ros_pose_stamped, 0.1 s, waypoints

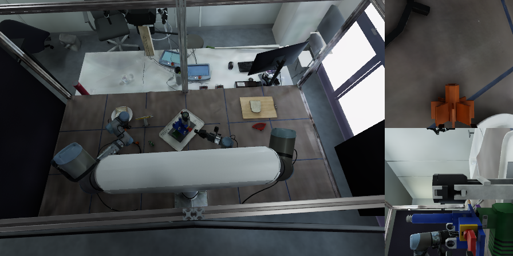R 466 -79 157, 46 89 0, 0 0 -100, 20. L 589 568 80, 17 34 -92, 41 83 38, 32. Camera -192 -6 1651, 42 -3 -91, -7 -100 0
right_pose: {position: {x: 0.4663, y: -0.0786, z: 0.1573}, orientation: {x: -0.686, y: 0.167, z: -0.169, w: 0.688}}
right_gripper: {position: 0.0197}
left_pose: {position: {x: 0.5891, y: 0.5675, z: 0.0801}, orientation: {x: 0.223, y: 0.955, z: 0.189, w: 0.045}}
left_gripper: {position: 0.0320}

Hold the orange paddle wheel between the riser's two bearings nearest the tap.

right_pose: {position: {x: 0.4661, y: -0.0791, z: 0.1577}, orientation: {x: -0.684, y: 0.168, z: -0.167, w: 0.689}}
right_gripper: {position: 0.0205}
left_pose: {position: {x: 0.5697, y: 0.5768, z: 0.0721}, orientation: {x: 0.224, y: 0.955, z: 0.190, w: 0.045}}
left_gripper: {position: 0.0403}
